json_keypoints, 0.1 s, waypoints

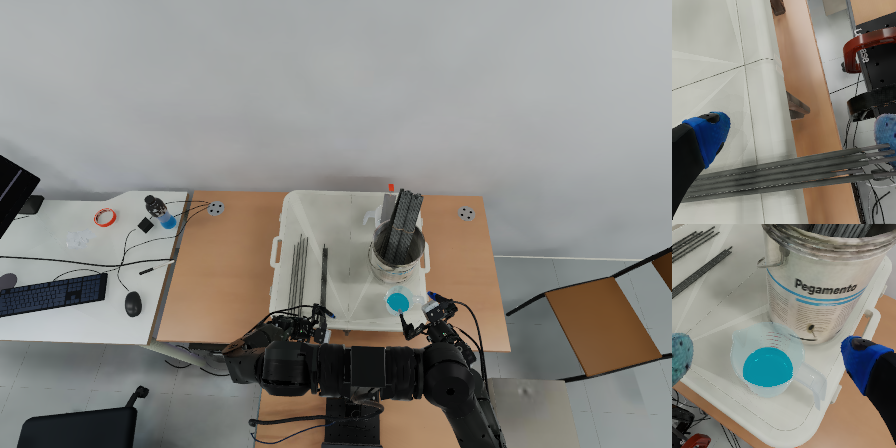R 222 -160 193, 80 45 -40, 52 -85 7, 93. L 164 89 9, 8 -73 -68, -93 20 -32, 92. Camera -81 45 1240, 47 3 -88, 4 -100 -1
{"right": {"points": [126.6, -213.8, 241.0, 192.7, -111.5, 188.6, 251.5, -207.6, 196.8]}, "left": {"points": [154.0, 176.5, 90.8, 112.2, 100.1, -9.0, 216.1, 78.2, 27.4]}}

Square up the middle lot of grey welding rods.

{"left": {"points": [178.3, 176.8, 89.9, 137.3, 99.1, -9.4, 241.5, 78.0, 28.1]}}
